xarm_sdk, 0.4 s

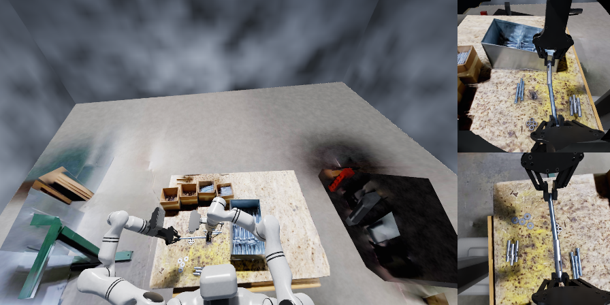R 324 84 191, 0 19 -98, 100 -1 0, 14. L 317 235 194, 4 -61 -79, -100 -8 1, 11. Camera -56 -18 1224, 69 -1 -72, -1 -100 0
right.set_servo_cartesian([323.7, 84.0, 190.8, 180.0, -10.7, 89.5])
right.set_gripper_position(196)
left.set_servo_cartesian([317.1, 234.8, 194.3, 179.4, -37.7, -85.0])
left.set_gripper_position(156)

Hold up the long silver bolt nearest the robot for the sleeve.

right.set_servo_cartesian([319.2, 118.7, 198.1, 179.9, -14.0, 90.4])
right.set_gripper_position(0)
left.set_servo_cartesian([316.2, 219.2, 203.4, 180.0, -40.5, -86.8])
left.set_gripper_position(0)
